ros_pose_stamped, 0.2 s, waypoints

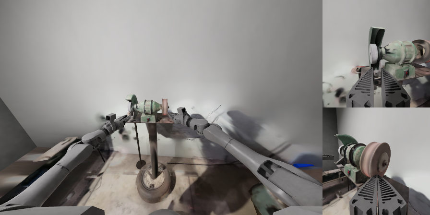R 632 -42 92, 82 54 -18, 56 -81 14, 0. L 599 320 87, 96 -28 -7, -28 -96 0, 25. Base. Camera -111 23 490, 91 1 -41, 0 -100 0
right_pose: {position: {x: 0.6315, y: -0.0422, z: 0.0922}, orientation: {x: -0.718, y: -0.271, z: -0.626, w: 0.139}}
right_gripper: {position: 0.0000}
left_pose: {position: {x: 0.5989, y: 0.3196, z: 0.0866}, orientation: {x: 0.725, y: -0.104, z: 0.674, w: 0.099}}
left_gripper: {position: 0.0254}
base: {forward: 0.0000, left: 0.0000, turn_left: 0.000}

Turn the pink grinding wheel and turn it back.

right_pose: {position: {x: 0.6441, y: -0.0427, z: 0.0792}, orientation: {x: -0.719, y: -0.271, z: -0.625, w: 0.140}}
left_pose: {position: {x: 0.5989, y: 0.3197, z: 0.0865}, orientation: {x: 0.725, y: -0.103, z: 0.674, w: 0.099}}
left_gripper: {position: 0.0262}
